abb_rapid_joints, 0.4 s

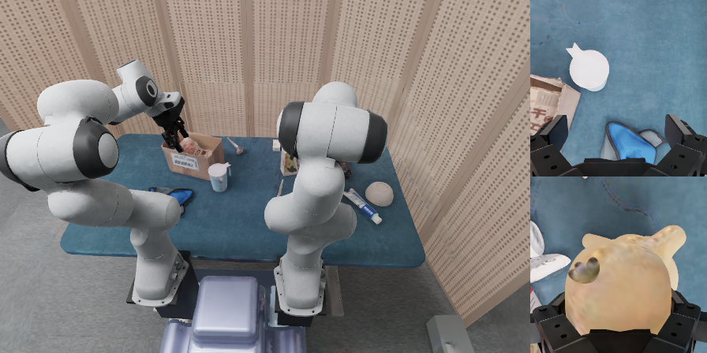R joints -4 -19 -6 -163 -4 144 43, 352 -311 153, 0 0 -100, -100 8 0, 71. L joints -5 -34 10 -151 -18 114 53, 351 205 301, -3 -37 -93, -100 -4 5, 85. Camera -537 -157 1066, 69 4 -72, 6 -100 0
T_ROB_R: MoveAbsJ [-4.2,-18.9,-6.4,-162.9,-3.9,144.3,42.6], vmax, fine, tool0;
T_ROB_R: g_MoveTo 70.9;
T_ROB_L: MoveAbsJ [-4.9,-33.5,9.7,-151.2,-18.0,113.7,53.0], vmax, fine, tool0;
T_ROB_L: g_MoveTo 84.9;

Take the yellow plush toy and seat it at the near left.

T_ROB_R: MoveAbsJ [0.2,-29.2,-1.9,-157.7,-1.9,128.4,45.6], vmax, fine, tool0;
T_ROB_R: g_MoveTo 31.5;
T_ROB_L: MoveAbsJ [-9.7,-27.2,17.5,-150.2,-33.2,112.7,61.5], vmax, fine, tool0;
